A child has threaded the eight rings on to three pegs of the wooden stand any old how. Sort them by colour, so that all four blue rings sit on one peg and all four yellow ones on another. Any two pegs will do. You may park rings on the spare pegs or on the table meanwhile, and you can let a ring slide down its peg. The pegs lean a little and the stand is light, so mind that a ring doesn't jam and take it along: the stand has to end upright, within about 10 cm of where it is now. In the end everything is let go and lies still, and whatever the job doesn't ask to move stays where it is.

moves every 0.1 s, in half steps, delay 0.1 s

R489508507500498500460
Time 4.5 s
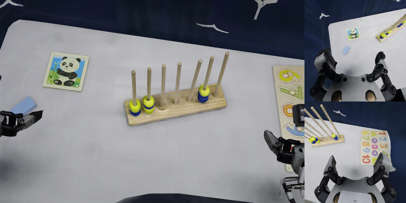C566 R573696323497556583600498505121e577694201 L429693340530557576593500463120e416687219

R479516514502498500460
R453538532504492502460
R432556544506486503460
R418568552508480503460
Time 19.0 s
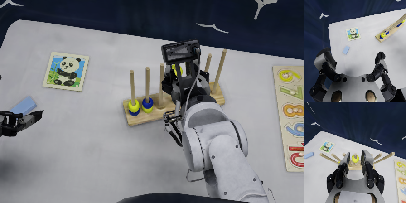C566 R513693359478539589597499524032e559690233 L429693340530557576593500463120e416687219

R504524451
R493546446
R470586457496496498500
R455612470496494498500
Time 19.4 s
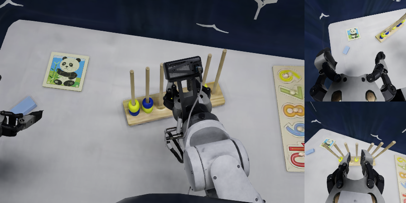C566 R512700351478539590597499524031e559692228 L429693340530557576593500463120e416687219

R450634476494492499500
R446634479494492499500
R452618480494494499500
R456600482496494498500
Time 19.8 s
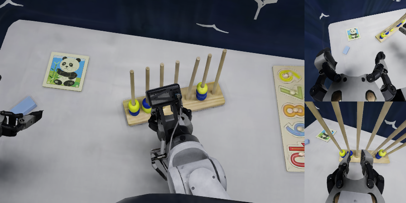C566 R502726348474541588596498529031e556693224 L429693340530557576593500463120e416687219

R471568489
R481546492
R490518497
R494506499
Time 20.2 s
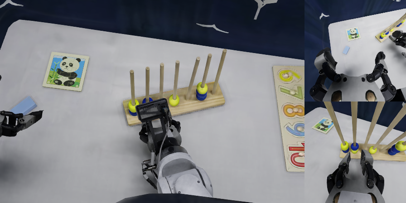C566 R499733346474542587595498530031e554693225 L429693340530557576593500463120e416687219

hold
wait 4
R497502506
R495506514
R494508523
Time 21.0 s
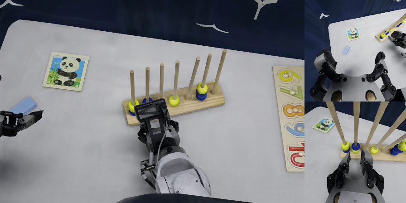C566 R498734348473542587595498530031e553692227 L429693340530557576593500463120e416687219

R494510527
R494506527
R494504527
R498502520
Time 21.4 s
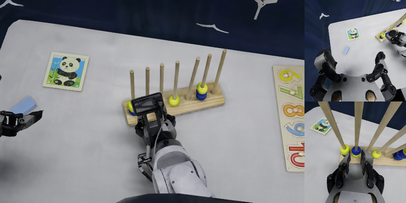C566 R496735352473542587595498531031e551691230 L429693340530557576593500463120e416687219

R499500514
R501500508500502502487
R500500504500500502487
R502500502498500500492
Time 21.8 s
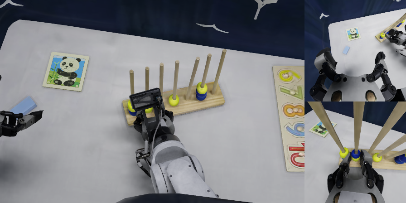C566 R496735354473541587595499530026e550690233 L429693340530557576593500463120e416687219

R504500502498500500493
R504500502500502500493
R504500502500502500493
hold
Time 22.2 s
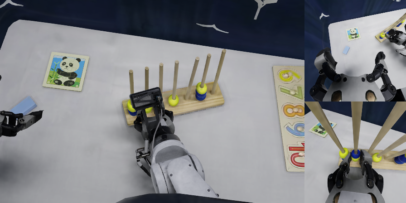C566 R496735354473542587595499530026e550690233 L429693340530557576593500463120e416687219

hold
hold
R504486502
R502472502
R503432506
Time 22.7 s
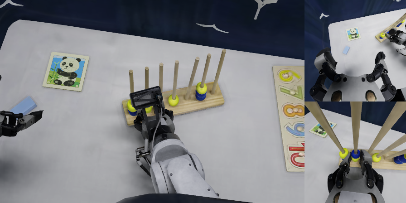C566 R496731355474543586595499530026e550690233 L429693340530557576593500463120e416687219

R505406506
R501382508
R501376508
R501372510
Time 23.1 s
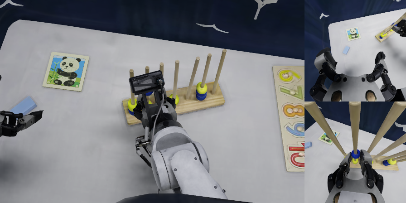C566 R496710356474543586596499530026e551689234 L429693340530557576593500463120e416687219

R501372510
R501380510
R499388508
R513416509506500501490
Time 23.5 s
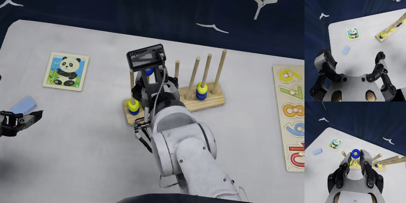C566 R497689357473542587595499530026e552688238 L429693340530557576593500463120e416687219

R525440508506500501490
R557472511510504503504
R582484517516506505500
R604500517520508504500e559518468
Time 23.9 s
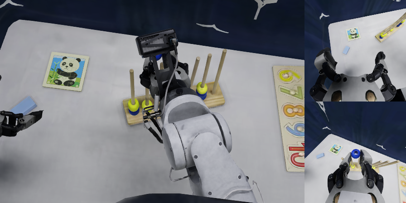C566 R508682360474533591596499528026e557688238 L429693340530557576593500463120e416687219

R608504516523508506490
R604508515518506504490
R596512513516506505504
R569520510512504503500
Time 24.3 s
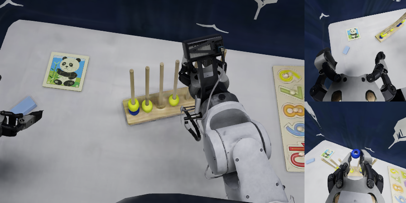C566 R526682363477518595597499524026e566691233 L429693340530557576593500463120e416687219

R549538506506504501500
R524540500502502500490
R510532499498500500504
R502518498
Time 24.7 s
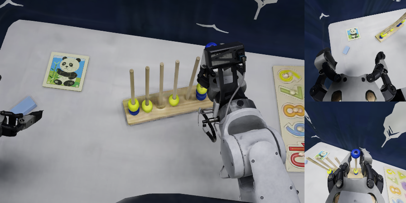C566 R530688364477517596597499523026e568691230 L429693340530557576593500463120e416687219

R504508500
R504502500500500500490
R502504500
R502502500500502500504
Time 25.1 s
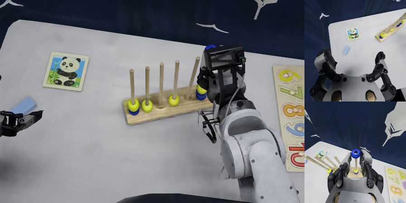C566 R531688364477517596597499523025e568691230 L429693340530557576593500463120e416687219

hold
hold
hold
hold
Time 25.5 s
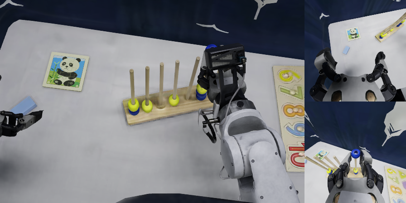C566 R531688364478517596597499522026e568691230 L429693340530557576593500463120e416687219

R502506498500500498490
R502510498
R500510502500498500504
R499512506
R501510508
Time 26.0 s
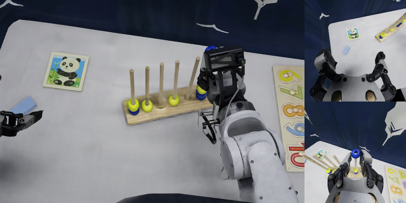C566 R531690364478517596597499523025e568691230 L429693340530557576593500463120e416687219

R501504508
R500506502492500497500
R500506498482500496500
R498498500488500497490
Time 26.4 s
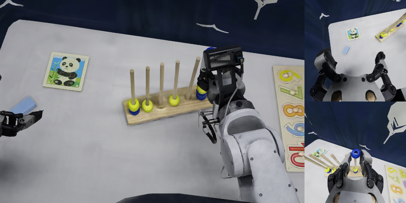C566 R531693364478525594597498523026e568691231 L429693340530557576593500463120e416687219

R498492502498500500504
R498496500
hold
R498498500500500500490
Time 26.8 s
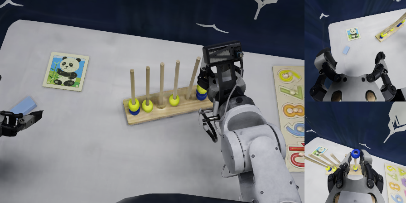C566 R531692365478526594597498523026e568690233 L429693340530557576593500463120e416687218

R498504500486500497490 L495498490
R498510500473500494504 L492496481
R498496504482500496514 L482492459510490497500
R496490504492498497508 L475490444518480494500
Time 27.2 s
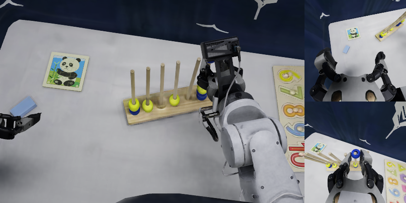C566 R531694364480538590597498523028e568690235 L428692336529554579594501465120e419686212

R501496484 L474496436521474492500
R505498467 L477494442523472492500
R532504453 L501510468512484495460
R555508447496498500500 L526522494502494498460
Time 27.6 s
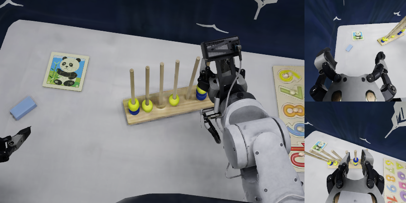C566 R533693359478539589597498524033e571690233 L424691326517542589598500481109e429686197

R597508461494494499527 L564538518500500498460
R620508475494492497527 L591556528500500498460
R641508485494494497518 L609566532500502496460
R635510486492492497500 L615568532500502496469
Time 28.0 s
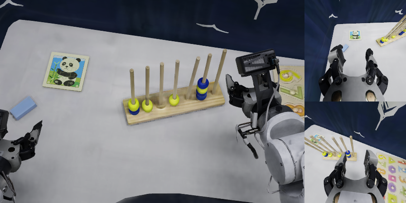C566 R553695353473543586595499531059e582690226 L438701331516541590598500482048e437687197

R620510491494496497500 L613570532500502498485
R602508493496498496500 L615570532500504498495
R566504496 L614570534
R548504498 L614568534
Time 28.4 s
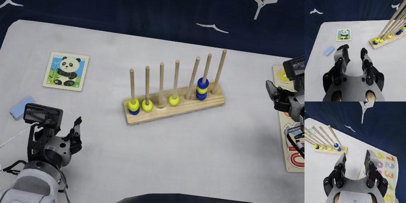C566 R572696351471547584594498533060e591687224 L459715338517541590598500481034e445688202

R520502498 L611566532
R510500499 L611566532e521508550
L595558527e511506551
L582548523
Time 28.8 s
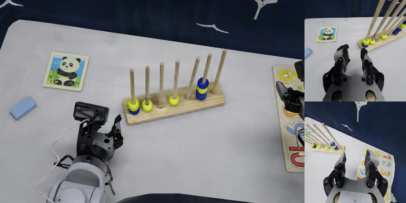C566 R574696351471547584594498533060e593686223 L481728344517541589598500481034e451689211

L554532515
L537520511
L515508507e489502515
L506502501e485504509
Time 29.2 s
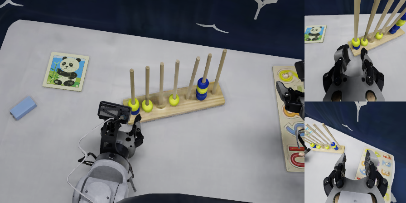C566 R575696351471547584594498533060e593686223 L487732346518541589598499481034e452690215

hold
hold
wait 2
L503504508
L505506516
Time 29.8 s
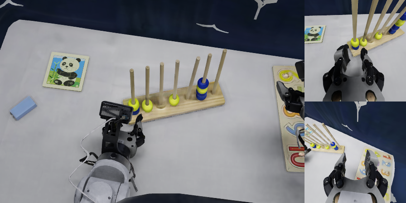C566 R575696351471547584594498533060e593686223 L488733347518542589598500480034e451690217

L506506526
L507506530
L507504530e489500537
L507502528e485500535
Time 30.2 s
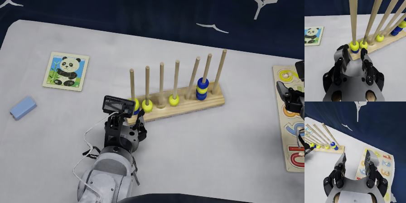C566 R575696351471547584594498533060e593686223 L489734351518542589598499481034e451690221

L506500522
L505498514
L503500508500500500483
L500500504500500500483
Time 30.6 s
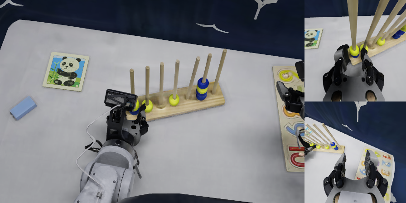C566 R575696351471547584594498533060e593686223 L490734354518542589598500481028e450690225

L500498502500500500489
L500498500500500500491e490500505
L500498500500500500491e490500505
L500498502500500500492
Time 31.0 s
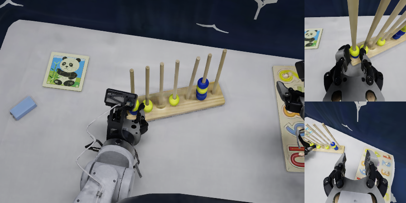C566 R575696351471547584594498533060e593686223 L489734354518542589598500481026e449690226

hold
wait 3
L500486502
L500470502
L501430506
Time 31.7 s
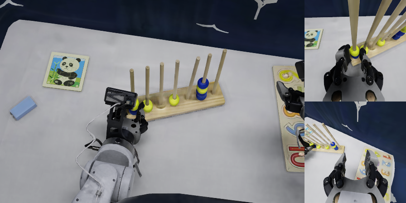C566 R575696351471547584594498533060e593686223 L490730355518543589598499481026e449690226

L501404506
L501382510
L503378508
L503372510e490498523
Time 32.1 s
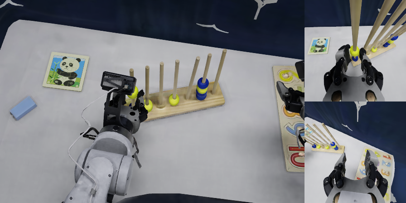C566 R575696351471547584594498533060e593686223 L489712356517543588598499481026e448690227

L503370512e491496533
L503378512
L503388510
L515414507516490499490
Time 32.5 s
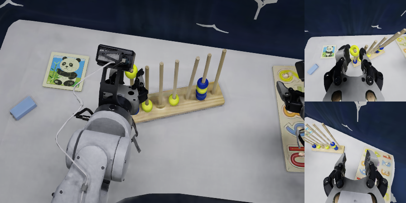C566 R575696351471547584594498533060e593686223 L490689357517543589598499481026e449689231

L528434503528482497490
L548486496532478497490
L552522495536472497490e530498479
L539546492520484498490e507500491
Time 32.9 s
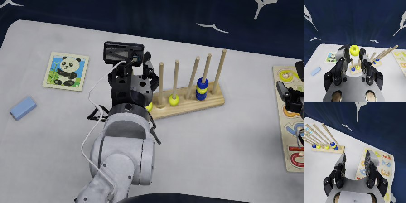C566 R575696351471547584594498533060e593686223 L497683358500518598600498500026e454689231

L522546494506498501490
L500520500
L500512498
hold
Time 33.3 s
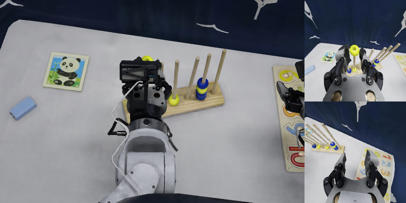C566 R575696351471547584594498533060e593686223 L498686358500516599600499501026e454689230

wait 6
L498504502
L496508504
L497508506
L499506508e484500520
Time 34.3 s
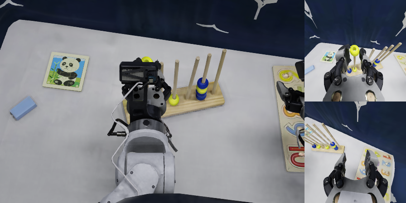C566 R575696351471547584594498533060e593686223 L498688358499517599600499501026e454689230

L501504508e480500522
L501504508
L502506504490500501490
L502508498480500500490
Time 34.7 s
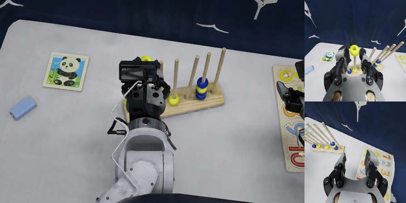C566 R575696351471547584594498533060e593686223 L498690359499521598600499501026e452689233

L502500498486500499490
Le493500511
L500496502e493500509
L500496502
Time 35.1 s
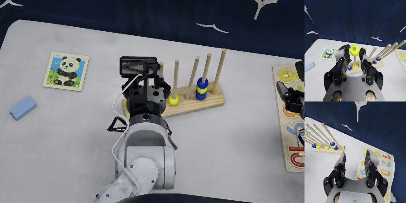C566 R575696351471547584594498533060e593686223 L498691359499526597600499501026e452688235

hold
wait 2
L502504500486500499490
L502510500472500501490
L500502502480500500514
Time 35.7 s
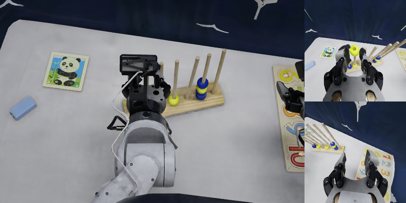C566 R575696351471547584594498533060e593686223 L498692359499537593600499501027e452688237

L500496504492500499506
R486510499500500500472 L501498484e486502501
R472518499500500502472 L501498466e481506486
R431542496500498502482 L481502442498504500500
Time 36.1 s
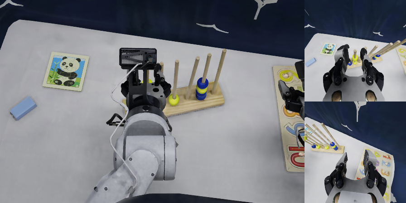C566 R572699351472546584595498533034e590687222 L497692355500539592600499501031e447688235

R405558493502496502500 L457506426496506500500
R385570490502494502500 L421508423496512502527
R387574492502494502500 L403510427494518503527
R385574498502494504500 L385510430492516503518
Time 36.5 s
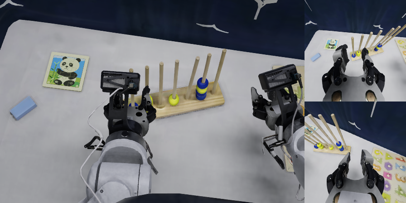C566 R554709351470544585594498535033e584690221 L485693342508542590600499492054e435689224

R390574502 L386506434492516501500
R409564512500496502500 L401506445494512501500
R426552523 L414504456498506502500
R458530528 L445504467
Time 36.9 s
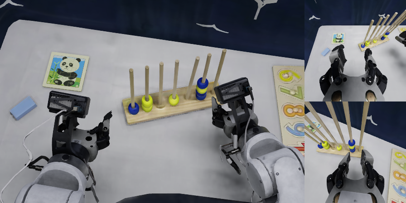C566 R537722353467543584593499537033e575692223 L467694331516546587598498482058e417686211

R474516522 L462504479
R489504515 L483502490
R493500507 L492502497
R494498501
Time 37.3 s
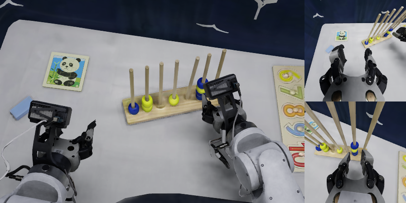C566 R534725356467543584593499537033e573692227 L462695328516546587598499483058e413684206

R496498500
R496496500
R496496500
R496498500
R496498500
R496498500
R496496500
R496496500
R496498500
R496498500
R493500507
R489504513
R486506519
R484508524
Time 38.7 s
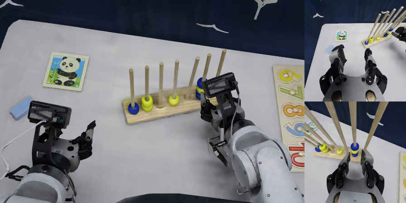C566 R533726358467543584593499537033e572691229 L462695328516546587598499483058e413684206

R484504526
R486502525
R490498519
R491498513
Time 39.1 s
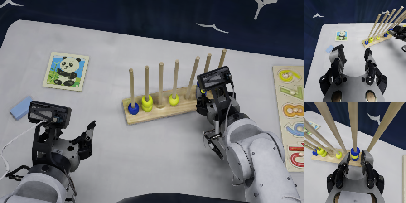C566 R531727362467543584593499537033e570690233 L462695328516546587598499483058e413684206

R495498509502500500484
R494498505502500500484
R496500500502500500490
R496500500500500500492
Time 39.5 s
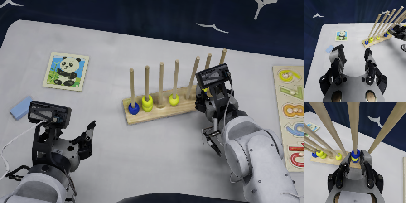C566 R531726363467542585593499536026e569690235 L462695328516546587598499483058e413684206

R496500500500500500492
R498500500500500500492
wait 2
R498488500
R498478502
R498448504
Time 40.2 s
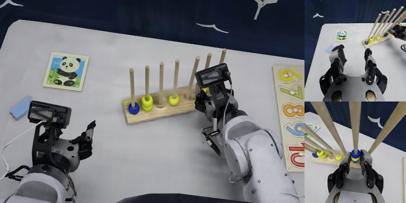C566 R530725363467542585593498537026e569690235 L462695328516546587598499483058e413684206

R501426506
R503402510
R503394510
R503388510
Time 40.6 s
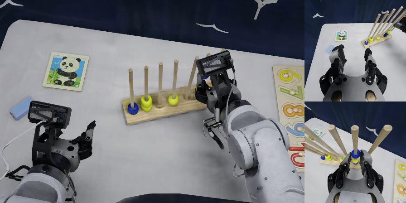C566 R530707364467543584593499537026e570688237 L462695328516546587598499483058e413684206

R501388508
R501398508
R501406508
R486428499
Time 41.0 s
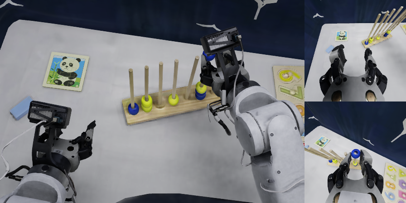C566 R530689365468542585593499536026e569687240 L462695328516546587598499483058e413684206

R469442495506500501490
R430468482512500505490
R399484473517502507490
R378502463517500507490
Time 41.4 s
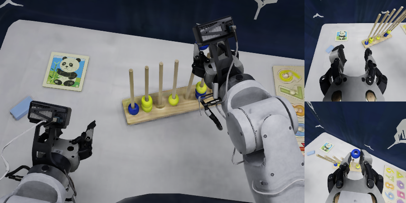C566 R520682363469535588594498534026e565687239 L462695328516546587598499483058e413684206

R376504463519500508490
R380504463519500508490
R382508465517502507490
R407522472511500505490
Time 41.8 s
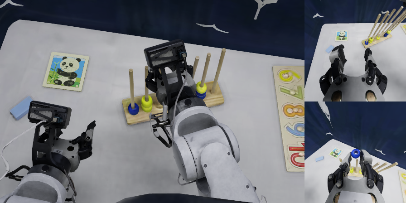C566 R497682357470520593595498531026e555690234 L462695328516546587598499483058e413684206

R430534478506498503490
R469538489
R483534493
R496518498
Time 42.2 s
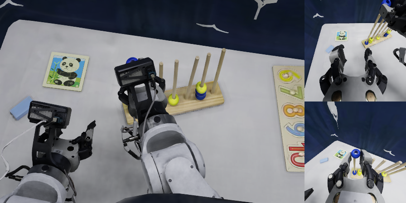C566 R489688355469517594595498532026e550691231 L462695328516546587598499483058e413684206

R498508498
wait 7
R498500496
R497500494
R498502496
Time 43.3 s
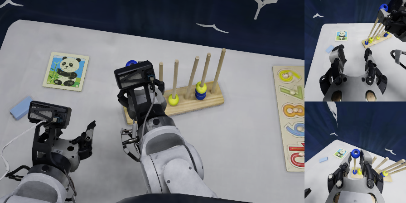C566 R488689354468517593595498532026e550691230 L462695328516546587598499483058e413684206

R498504500
R498506504
R499508506
R499508508
